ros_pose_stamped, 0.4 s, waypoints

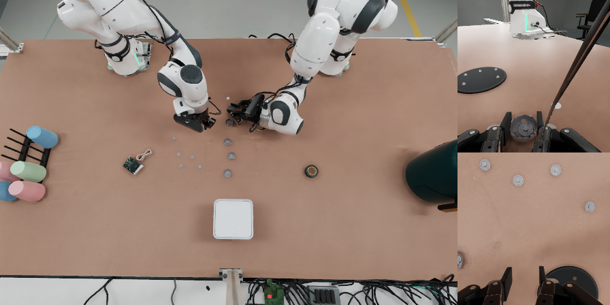R 373 -113 70, 2 -3 -100, -42 -91 2, 38. L 252 19 14, -46 -81 -35, -87 49 0, 36. Camera 855 22 1061, -33 -1 -94, -1 100 -1
right_pose: {position: {x: 0.3730, y: -0.1131, z: 0.0699}, orientation: {x: 0.976, y: -0.218, z: 0.014, w: 0.012}}
right_gripper: {position: 0.0380}
left_pose: {position: {x: 0.2518, y: 0.0185, z: 0.0142}, orientation: {x: 0.413, y: -0.709, z: 0.286, w: 0.494}}
left_gripper: {position: 0.0356}

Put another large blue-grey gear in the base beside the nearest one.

right_pose: {position: {x: 0.4751, y: -0.1633, z: 0.0581}, orientation: {x: 0.987, y: -0.162, z: 0.000, w: 0.001}}
right_gripper: {position: 0.0387}
left_pose: {position: {x: 0.2518, y: 0.0185, z: 0.0142}, orientation: {x: 0.414, y: -0.709, z: 0.286, w: 0.494}}
left_gripper: {position: 0.0000}
